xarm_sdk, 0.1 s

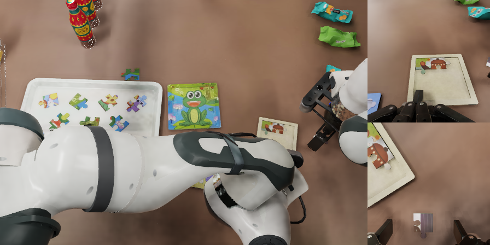R 374 -367 11, 0 0 -100, 74 -68 0, 88. L 324 -201 20, 76 -15 -64, -20 -98 0, 0. Camera 8 -14 861, 42 3 -91, 4 -100 -1
right.set_servo_cartesian([374.2, -366.7, 10.6, 179.9, 0.1, 47.5])
right.set_gripper_position(847)
left.set_servo_cartesian([324.2, -201.5, 19.6, 179.9, -50.4, -11.4])
left.set_gripper_position(0)

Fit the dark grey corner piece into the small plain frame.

right.set_servo_cartesian([372.7, -367.4, 9.9, 179.9, 0.3, 47.6])
right.set_gripper_position(850)
left.set_servo_cartesian([321.7, -196.4, 14.5, 180.4, -49.8, -11.7])
left.set_gripper_position(3)
